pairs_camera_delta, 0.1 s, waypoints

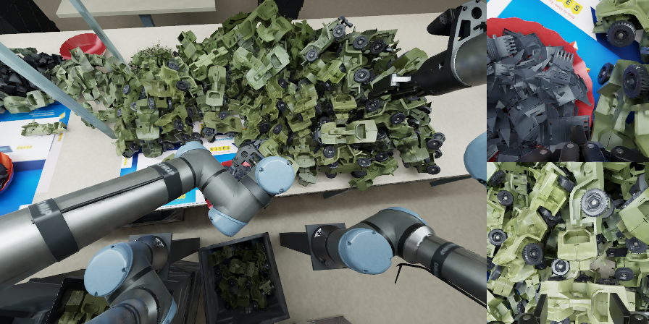R 363 -172 452, -7 -5 100, 100 2 7, 61. L 46 51 648, -5 8 100, 74 -66 10, 2. Camera 759, 2 -37 -93

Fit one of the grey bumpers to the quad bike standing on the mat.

R: position x=-89 y=+33 z=+5 rotation rx=-11.7 ry=-11.4 rz=+15.0 grip=-10 | L: position x=-41 y=-26 z=-68 rotation rx=-16.5 ry=-0.2 rz=-14.7 grip=-2
